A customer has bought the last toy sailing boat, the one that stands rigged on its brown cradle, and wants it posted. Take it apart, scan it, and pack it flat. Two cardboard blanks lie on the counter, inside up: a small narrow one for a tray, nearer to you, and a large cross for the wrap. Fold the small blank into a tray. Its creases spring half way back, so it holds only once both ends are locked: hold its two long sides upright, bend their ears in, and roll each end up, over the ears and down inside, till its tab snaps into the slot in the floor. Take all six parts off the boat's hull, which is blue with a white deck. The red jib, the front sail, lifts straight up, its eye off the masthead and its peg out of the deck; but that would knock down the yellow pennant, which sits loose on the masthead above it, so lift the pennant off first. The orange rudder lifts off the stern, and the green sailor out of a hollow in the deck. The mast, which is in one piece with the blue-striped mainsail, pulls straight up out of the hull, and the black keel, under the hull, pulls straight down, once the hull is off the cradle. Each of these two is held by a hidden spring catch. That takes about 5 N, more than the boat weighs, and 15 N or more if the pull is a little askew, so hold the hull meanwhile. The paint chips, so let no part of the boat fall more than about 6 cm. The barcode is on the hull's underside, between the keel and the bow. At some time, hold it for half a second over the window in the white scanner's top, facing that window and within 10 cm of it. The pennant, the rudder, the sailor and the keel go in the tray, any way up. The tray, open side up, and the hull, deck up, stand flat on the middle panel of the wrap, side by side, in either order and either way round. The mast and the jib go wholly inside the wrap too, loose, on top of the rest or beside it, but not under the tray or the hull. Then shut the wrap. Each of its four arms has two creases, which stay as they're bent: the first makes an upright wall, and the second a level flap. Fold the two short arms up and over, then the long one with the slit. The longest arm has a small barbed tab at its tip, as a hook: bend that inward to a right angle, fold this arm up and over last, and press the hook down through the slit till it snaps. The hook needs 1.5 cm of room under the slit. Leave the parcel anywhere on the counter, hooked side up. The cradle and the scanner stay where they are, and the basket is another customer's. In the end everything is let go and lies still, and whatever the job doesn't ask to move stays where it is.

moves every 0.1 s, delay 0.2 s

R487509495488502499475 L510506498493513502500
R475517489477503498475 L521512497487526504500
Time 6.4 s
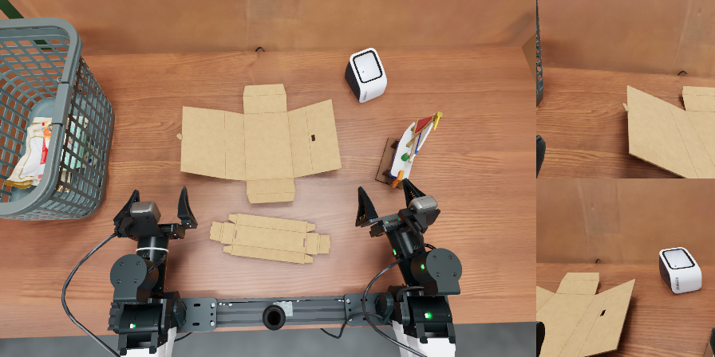C571 R556652299475502597596510525097 L440653295497510599600494503098

R472510486473507496487 L534512495483538506500
R483497491475516496500 L548505494485549506500
R487499494474521497500 L552502492486553506500
R486501495475523499500 L550501490488554506500
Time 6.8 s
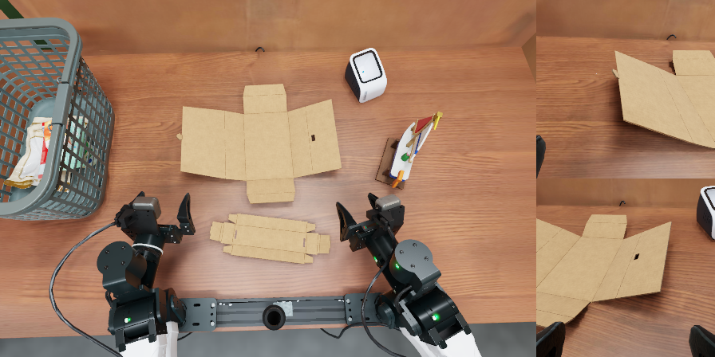C571 R542664292466536587594512532072 L442662295513530594599493489098

R480498496476522502500 L547497491492553507500
R472497496476520504500 L541494493497551507500
R464500494475517506500 L537495495498550507500
R458504491473515506500 L535498497498549506500
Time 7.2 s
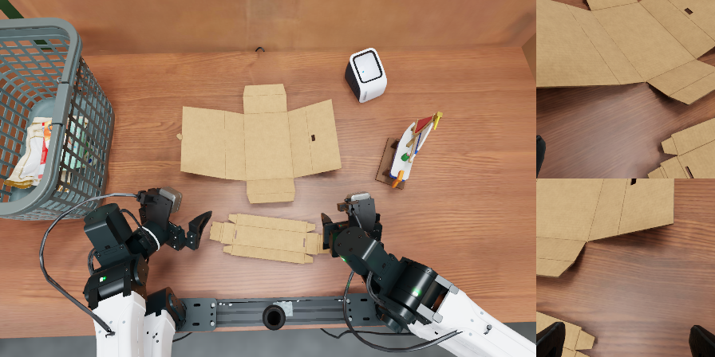C571 R536672286485570570599505515072 L456669291554555564583481447098

R454509486470512506500 L533501499498548505500
R451511484468511506500 L531503499497546504500
R450513482467510505500 L529505499496545503500
R449515481466509504500 L527509499494544503500
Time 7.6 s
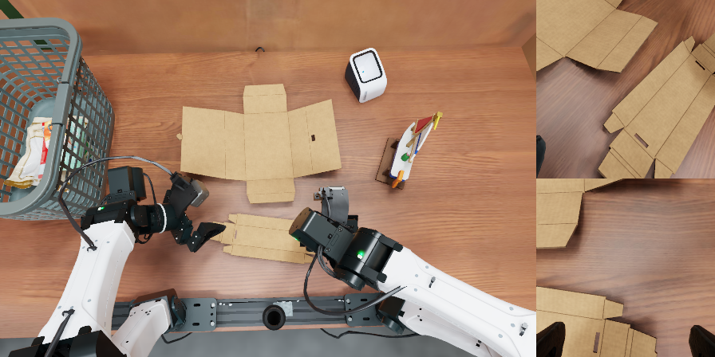C571 R527677282499590543600501500072 L467672287574565518549467419098

R455519483471507505500 L526515500493543503500
R461523486476506505500 L525521500492543502500
R474525491485505505500 L517529501497531501500
R481525496492504504500 L510536502502521499500
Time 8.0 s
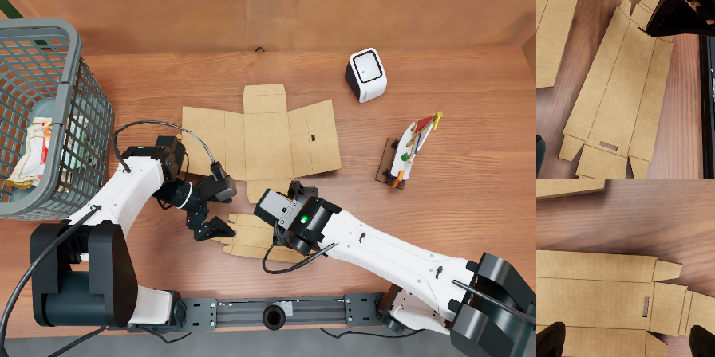C571 R514685276503599510600498492072 L477676285569566471510451414098

R487515500497503504500 L503524503504511498500
R496509499498502501500 L502512503503506498500
R498505499 L502503505504504498500
R498503500 L503501505504503498500
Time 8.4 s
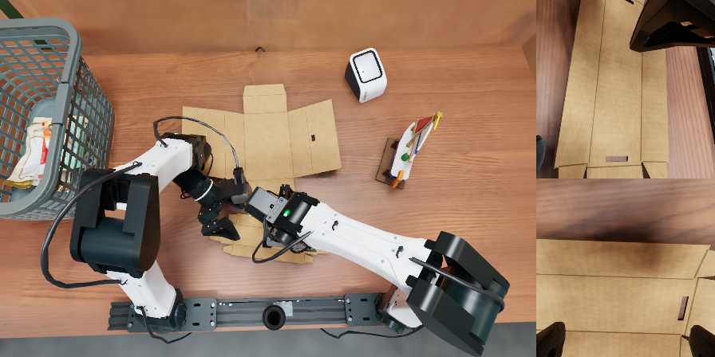C571 R509691274500600501600500490072 L480686284561565454493447416098

R498503501 L504501505503502498500
R498503501 L504501505503502498500
R498503501 L503500504502501498500
R499502500 L502500502
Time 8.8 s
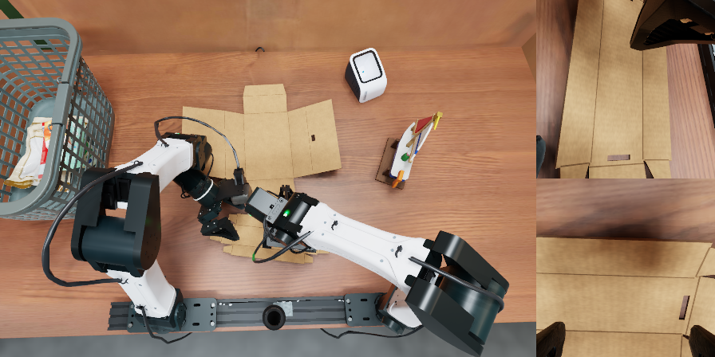C571 R509691274500600500599500490072 L480686284560565454491448415098

L502500501
hold
hold
hold
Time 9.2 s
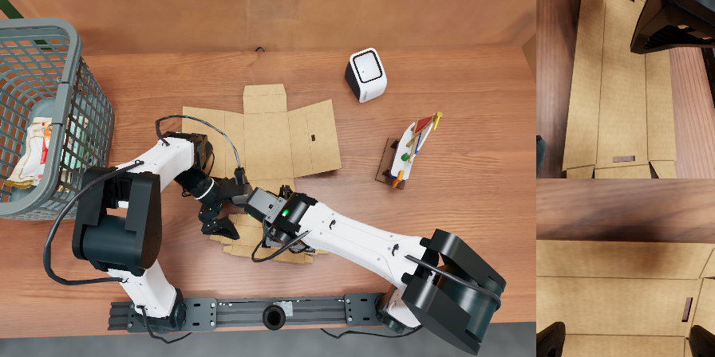C571 R509692274500600500599500489072 L481686284560566454490449414098

hold
R500505500 L502504500
R500510499 L502508499
R502511498 L501510497
R503510498 L500509494
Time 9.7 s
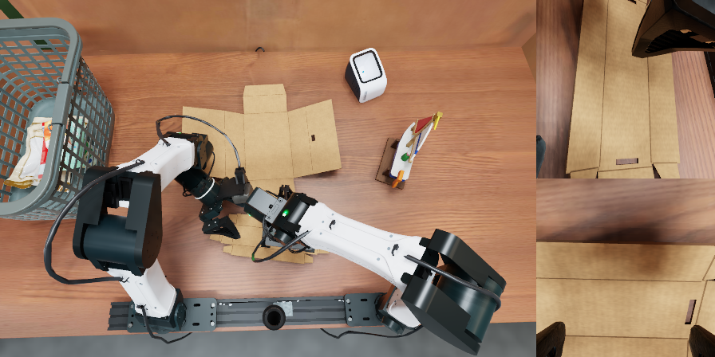C571 R508693274499600500599501489072 L481687285561566455489450414098

R502508499 L499509491497499500500
R502508499 L499510489496499501500
R504508497499500498500 L498507489496500501500
R506508496498500497500 L498505490496500501500
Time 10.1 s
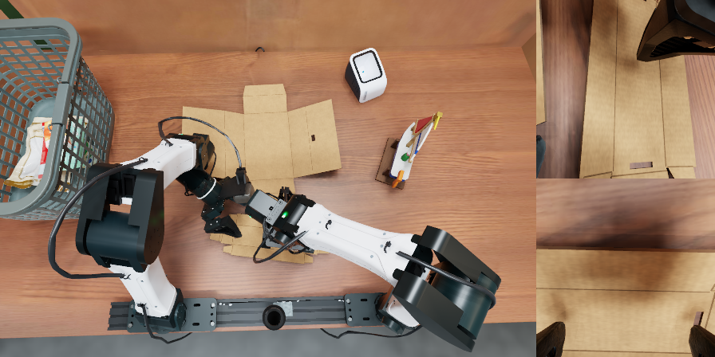C571 R509696274499600500599501489072 L482689286561566456489452413098

R507508496498500497500 L498503491497500501500
R509510495497500496500 L498503492497500501500
R509509495497500496500 L498503491497500501500
R509509494497500496500 L498503491497500501500
R508509494497499496500 L499502493
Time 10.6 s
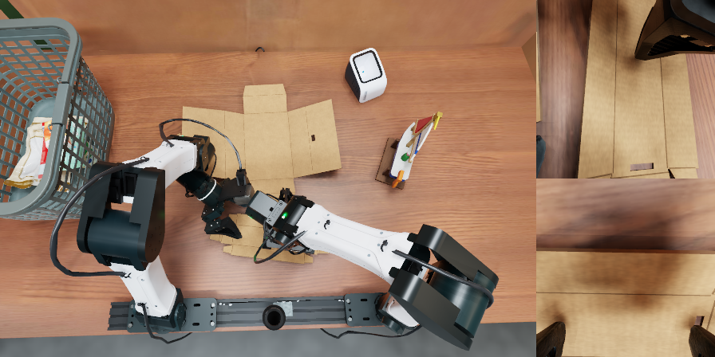C571 R509697274500600500599500489072 L482690286561566456489451413098

R508509494497499496500 L499501497
R508509494498499496500
R508509494498499496500
R509509494497500496500
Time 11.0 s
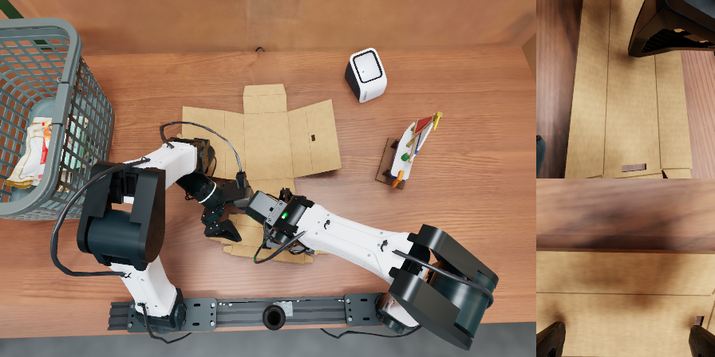C571 R509697274500600500599500489072 L481691284561565454489450414098

R509509495498500496500
R509509495498500496500
R509509495498500496500
R509509495497500496500
R509509495498500496500
R509509494498500496500
R508509494498499496500 L499500496
R509509495497500496500 L499500492
R509509495497500496500 L498500490
R509509495498500496500 L497500488
R508509494498499496500 L496500491
R509509494497500496500 L496500495
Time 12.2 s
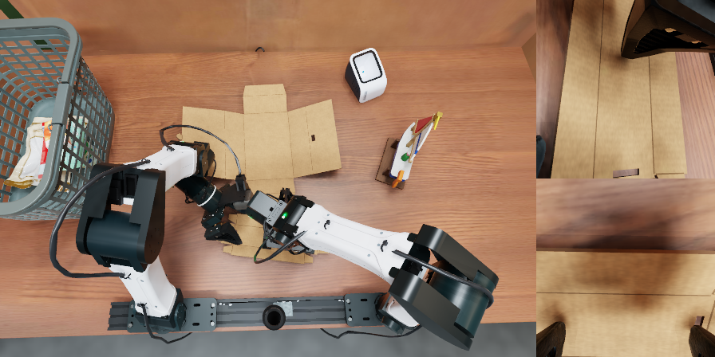C571 R509697274500600500599500489072 L482691282562563454489449415097

R509509495498500496500 L496500498501501503500
R509509495498500496500 L496500498501501503500
R509509494498500496500 L496498497502501503500
R509509495497500496500 L496495495502501503500
R509509495497500496500 L496493493501501503500
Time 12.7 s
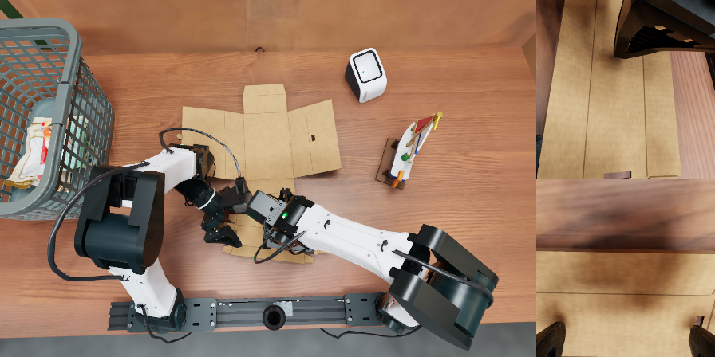C571 R509697274500600500599500489072 L482691280563563454489448415097

R509509495498500496500 L496491492
R509509495498499496500 L497489490
R509509496499499495500 L498488488
R510509496499499495500 L498492489506500500500
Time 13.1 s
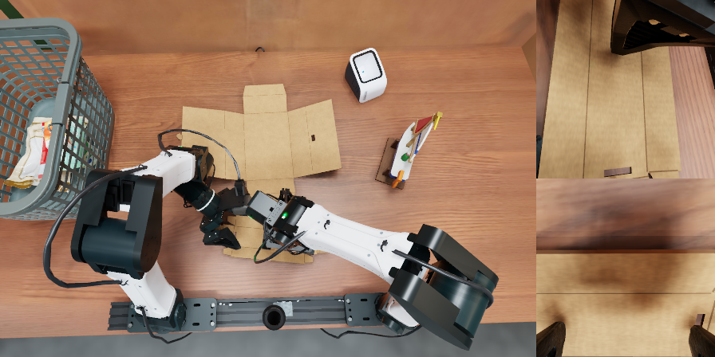C571 R509697273499600499599501488072 L481691279561565454489450414097

R510509497499500495500 L499497489511500499500
R511509498499500495500 L499501491517500498500
R510509498499500495500 L499502492520500498500
R510509497499499495500 L499503493521500498500
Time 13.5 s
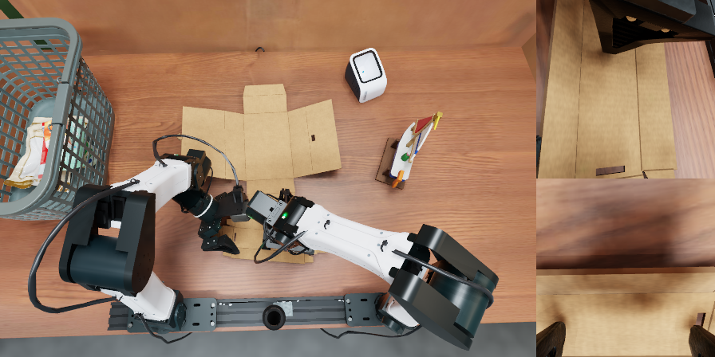C571 R509697273499600498599501488072 L481690277562568461489459410097

R510509497499499495500 L499503493521500498500
R510509497499499495500 L499504494521500498500
R510509497499499495500 L499504494521500498500
R510509497499499495500 L500502495513500499500
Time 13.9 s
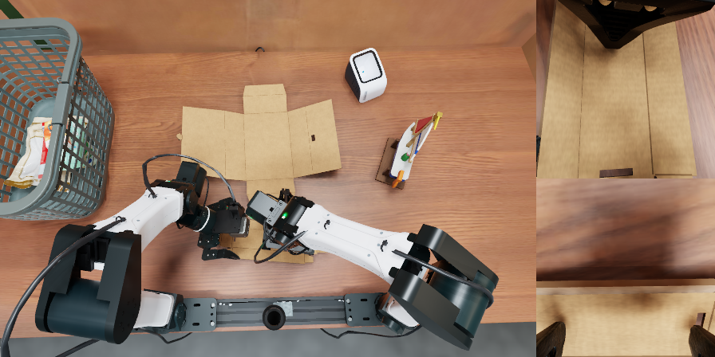C571 R509697273499600498599501488072 L480692276564574478488481402097

R510509497499499495500 L500499495505500500500
R510509497499499495500 L500498497
R510509497499499495500 L500498497
R510509497499499495500 L500498497
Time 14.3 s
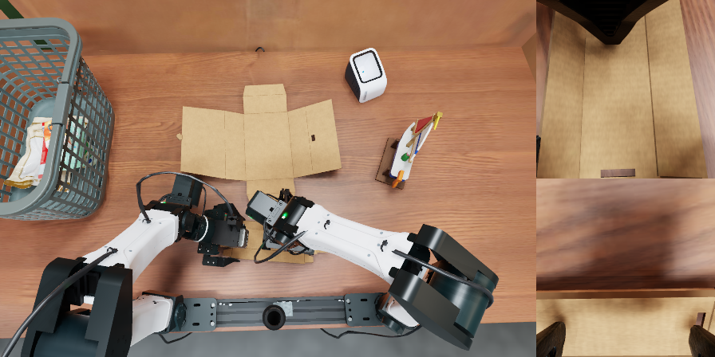C571 R509697273499600498599501488072 L480694275565576492488500401097

R510509497499499495500 L500498497
R510509497499499495500 L501498498
R510509497499499495500 L501498499
R510509497499499495500
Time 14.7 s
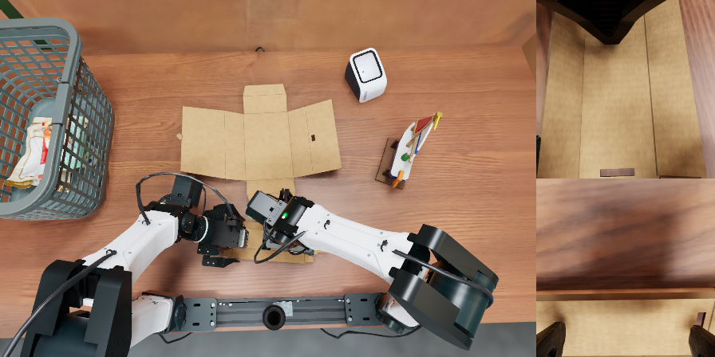C571 R509697273499600498599501488072 L480694275565576492488500401097

R510509497499499495500
R510509497499499495500
R510509497499499495500
R510509497499499495500
R510509497499499495500 L500499498500499499500
R510509497499499495500 L499500496500498499500
R510509497499499495500 L499500494500497499500
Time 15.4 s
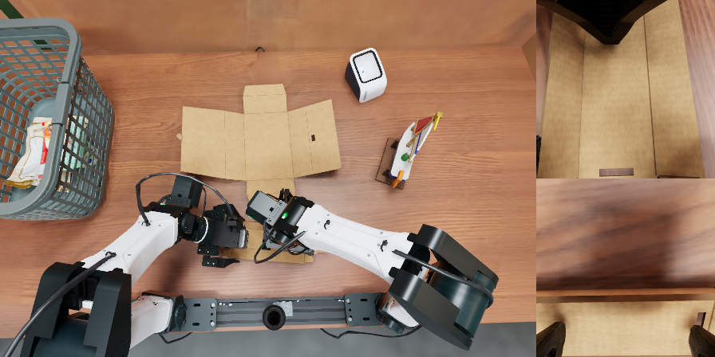C571 R509697273499600498599501488072 L480693275565576493489500401097

R510509497499499495500 L498501493499496499500
R511509498500499495500 L498502495498496499500
R511509498500499495500 L499503498498497499500
R511509498500499495500 L499503499
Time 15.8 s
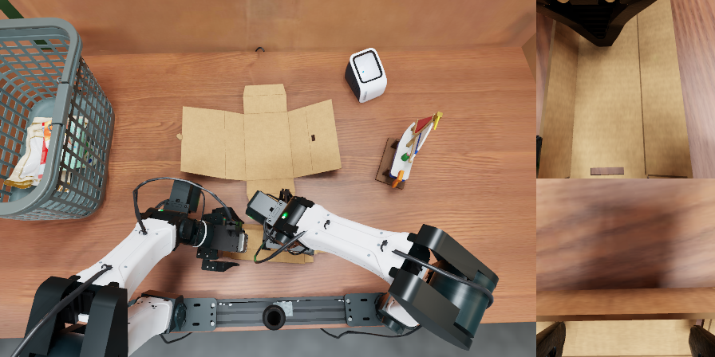C571 R508697273498600498599501488072 L480693273565576494490501401097

R511509498500499494500 L499503499
R511509497500499494500 L499506499
R511509498500499495500 L499509500
R511509498500500495500 L499512500
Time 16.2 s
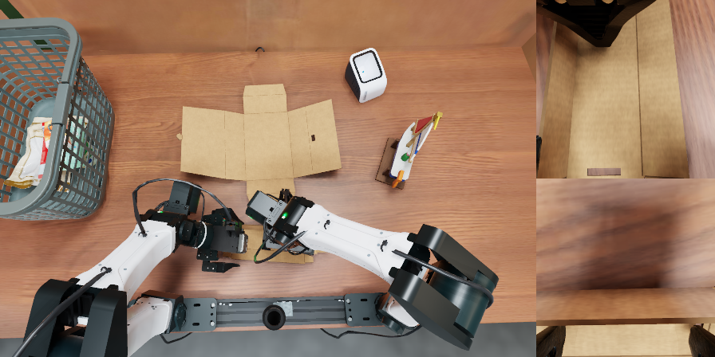C571 R508697273498600498599501488072 L480693273565575495491501400097

R511509498500500495500 L499514500
R511509498500500494500 L499510499
R511509498500500494500 L499506499
R511509499500500495500 L499504500
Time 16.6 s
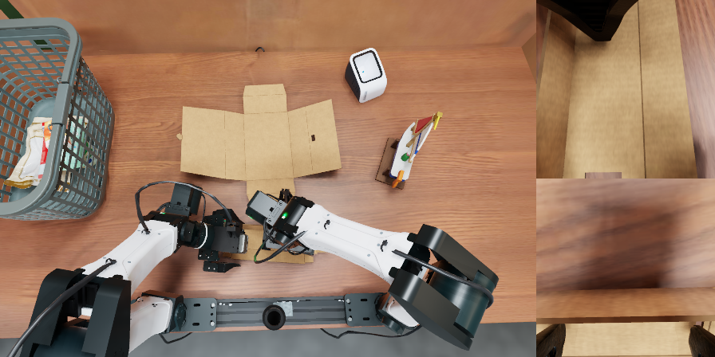C571 R508697273498600498599501488072 L480695273566575495491501400097

R511509499500500495500 L499504500
R511509498500500494500 L499504500
R511509498500500494500 L499504500
R511509499500500495500 L499503500
R511509499500500495500 L499502500
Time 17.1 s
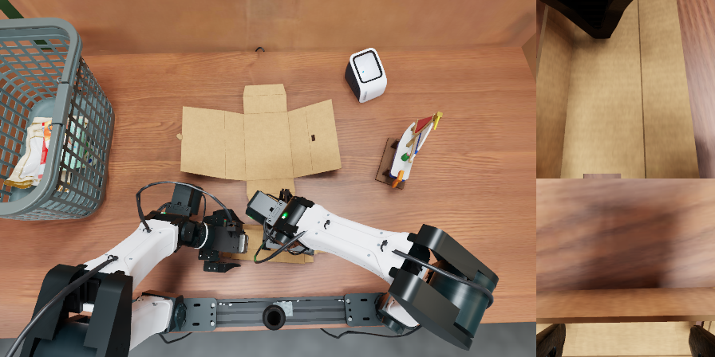C571 R508697273498600498599501488072 L480696273566575495491501400097

R511509498500500494500
R511509498500500494500
R511509498500500495500
R511509499500500495500
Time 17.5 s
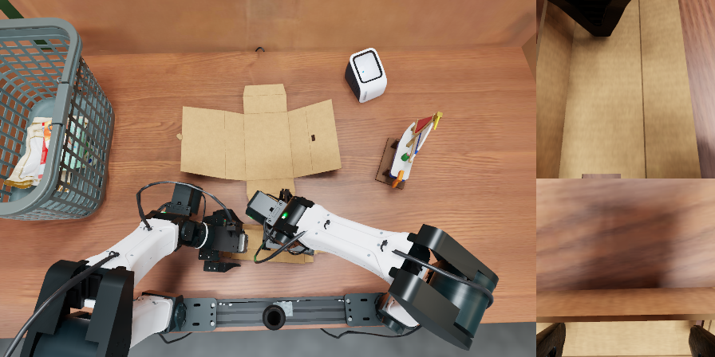C571 R508697273498600498599501488072 L480697273566575494492500400097

R511509499500500494500
R511509498500500494500 L499496502501500501460
R511509498500500495500 L500493504501500501460
R507504502501500497500 L500493504501500501477
R502499505502500499500 L500494505502501501477
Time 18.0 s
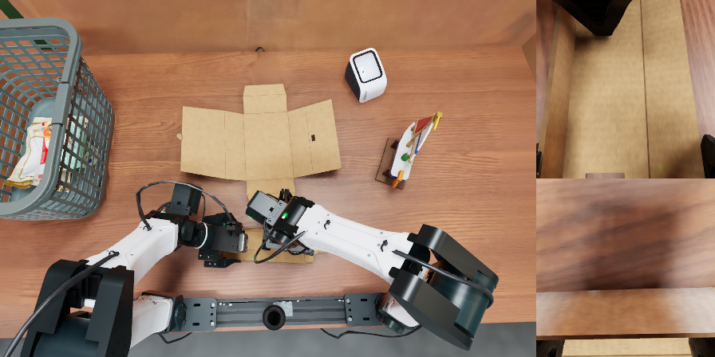C571 R508697273498600498599502488072 L480697273566575494493499400079

R502487505503500499500 L500494506504502501478
R502477504503499498500 L500495506505502501490
R501468505504498499500 L499499507505502501481
R495459510506496503500 L499501507504502502500
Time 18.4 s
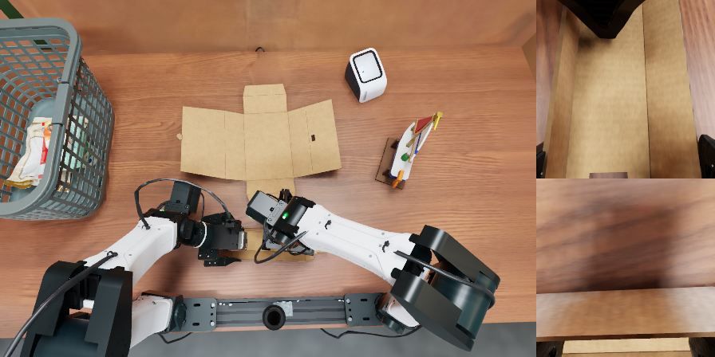C571 R509696272499600496599500488072 L480695273567574493495496400067

R491461513509489507500 L500502508504502502500
R493467513510481509500 L500504510504502502500
R499477510510474508500 L500503512504502501500
R503483508510469507500 L501503513504502501500
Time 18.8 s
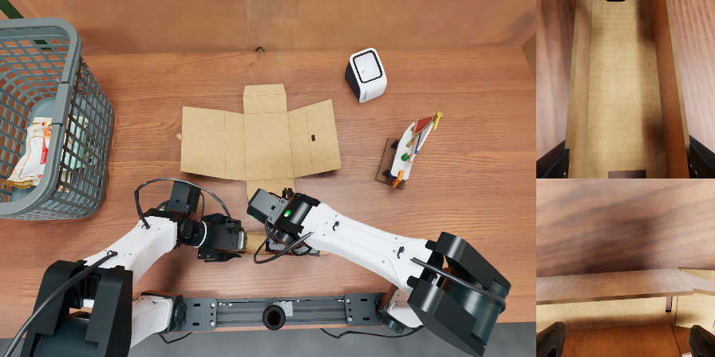C571 R511690271501600496600499492072 L480696273566575493494496400057

R510488505511462506500 L501500513505501501500
R512490506512455507500 L500500512504501501500
R513489505512450507500 L499500511504500502500
R512489504513448508500 L500499511504500502500
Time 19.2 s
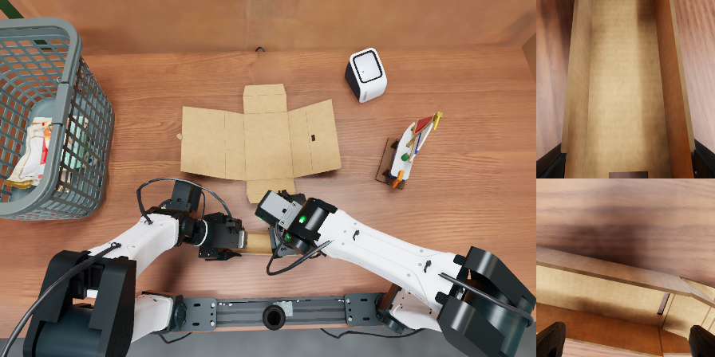C571 R513688271494600501598505521072 L480697274567574493493496400057

R511490502512446508500 L499499510504500502500
R510491501512445508500 L499500510504500502500
R509491500512444508500 L499499509503500502500
R508491498511444509500 L500499508
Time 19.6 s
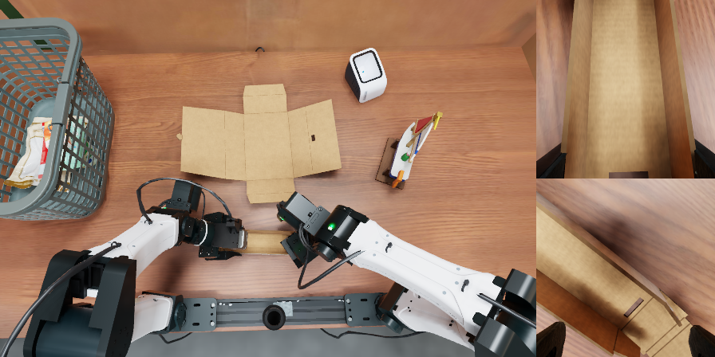C571 R519688272486599506577507563072 L480697274567574493493497400057

R508491498511443510500 L500499505
R507491498512443510500 L501499502
R501491498510457509500
R496490498508471507500
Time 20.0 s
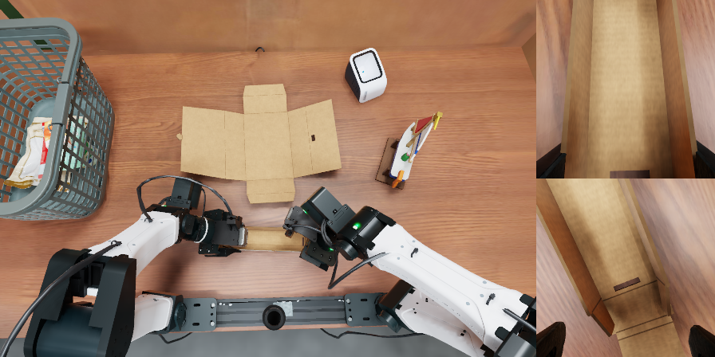C571 R525688272477597503537505593072 L479697276565576495493499400057

R494491499505484506500
R495491500504491505500
R496491501503495504500
R495491502503497504500
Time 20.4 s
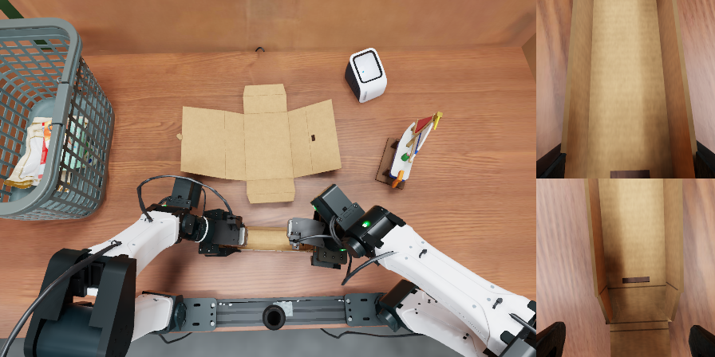C571 R525688271473596501511502599072 L480697276565576495493499400057

R496493502502498503500
R497495501
R498497502
R499497502
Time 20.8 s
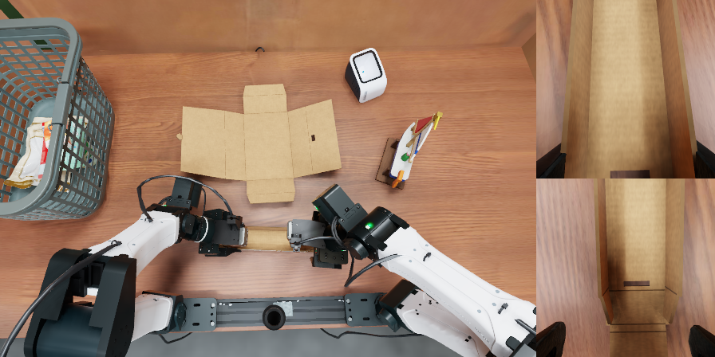C571 R525687271470596502507501600072 L480697276565576495493499400057

R499498502
R499498502
R499498501
R499498502
R499498502
R499498501
R499498501
R499498501
R499498501
hold
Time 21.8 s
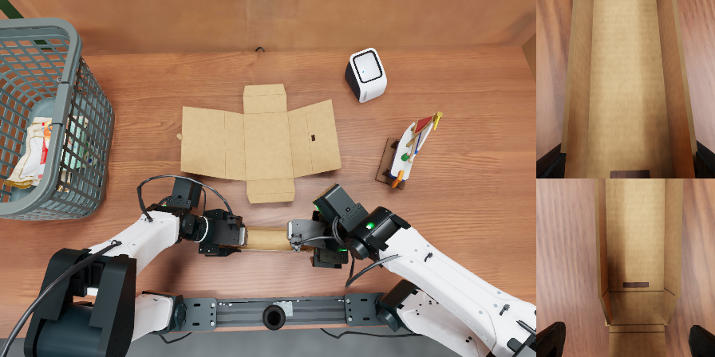C571 R524686271469595502506500600072 L480697276565576495493499400057

hold
hold
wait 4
R501505503500499500500 L500500500500500500493
R502510506500497500500 L500500500500500500493
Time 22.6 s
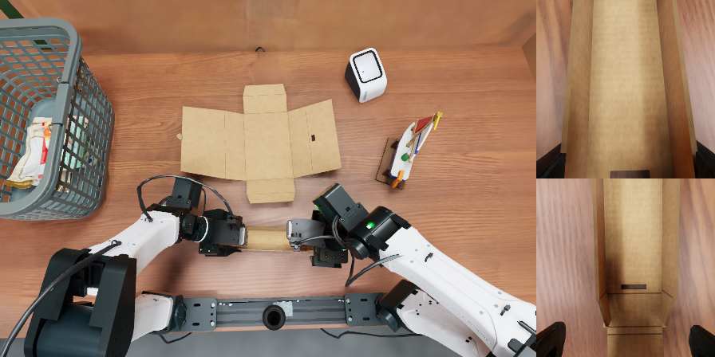C571 R524686271469595502506500600072 L480697276565576495493499400057

R501516505500497500500
R501522501499497499500
R503527496498497499500 L499502499500500502500
R507532491496498498500 L498503499500500505506
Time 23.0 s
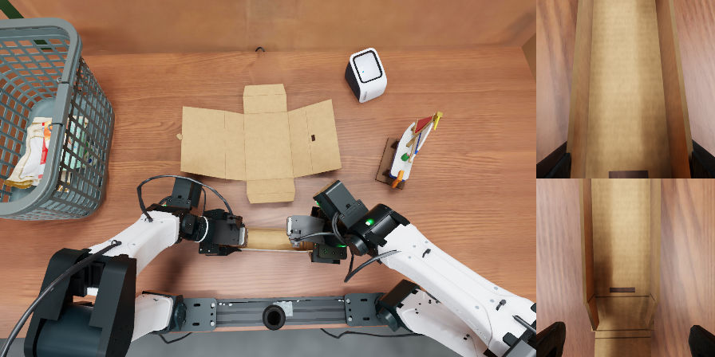C571 R523686274468595505506497600072 L480697276565576495493499400053

R508526490495498497500 L497505499500500507500
R508519490495498497500 L495506500500499509500
R508518490496498497500 L495506499499498508500
R508518490496498496500 L494505498499498507500
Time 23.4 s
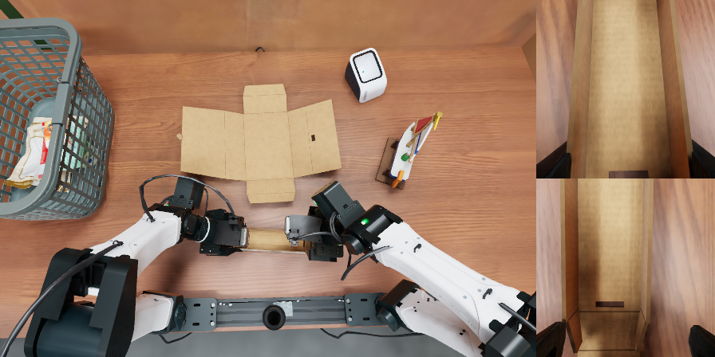C571 R523690275466594505505497600072 L480697276564576494492500400053

R508518489496498496500 L494505498499498506500
R508518489496499496500 L494505498499498506500
R508518490496499496500 L494505498499499506500
R509518490496499496500 L494505498499498506500
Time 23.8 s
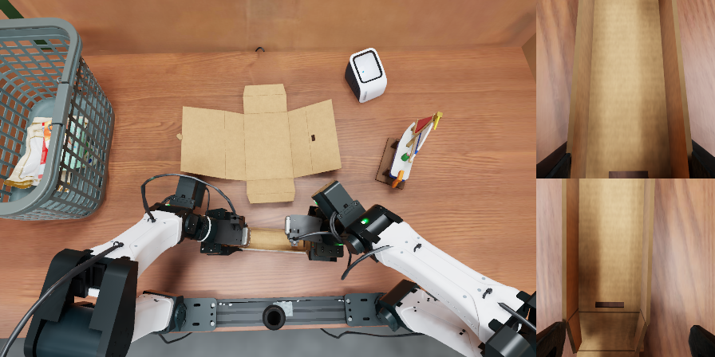C571 R523690275466594505505497600072 L480697277563578494492499400053

R509518490496499496500 L494505498499498506500
R509518490496499496500 L494505498499498505500
R508518490496499496500 L494505498499498505500
R508518490496499496500 L494505498499499505500
R509518490496499496500 L494505498499499505500
R509518490496499496500 L494505498499499505500
R509518490496499496500 L495505498499499505500
R500500500500500500500 L500500500500500500500
hold
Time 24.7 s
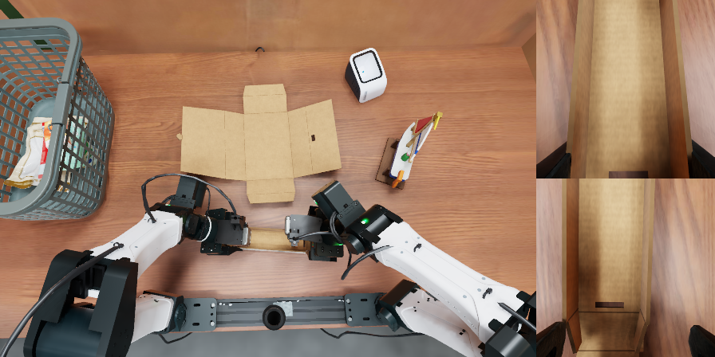C571 R523690275466594505505497600072 L480697277562578495492499400053

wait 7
R503500496499500499508 L498502500500500502500
R505499493498501498508 L497503499500500503500
R508498490497501497500 L496504499500500505500
R508497490497502497500 L496505498500500506500
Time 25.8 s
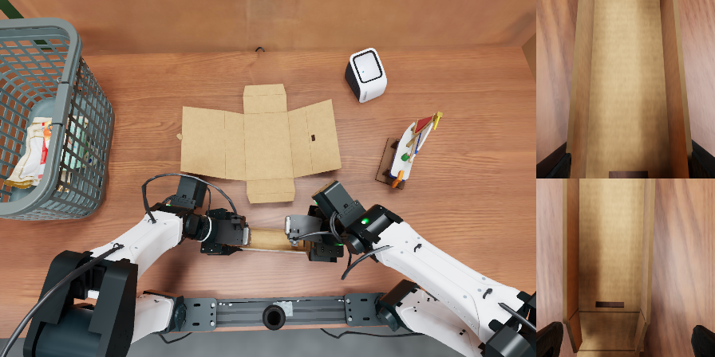C571 R523690275466594504505497600077 L480697277562578495492499400053

R505498494 L496505499500500505500
R502498498 L496505499500500505500
L496505498500500505500
L496505498500500505500
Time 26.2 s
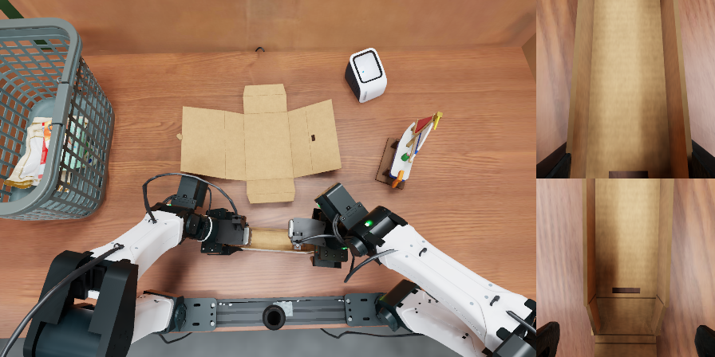C571 R525689272469595502507500600079 L480697277561579495492499400053

R501503500 L496505498500500505500
R501507500 L496505498500500504500
R501511500 L495505498500500504500
R502515498 L495505498500500504500
R505520494498500497500 L496505498500500504500
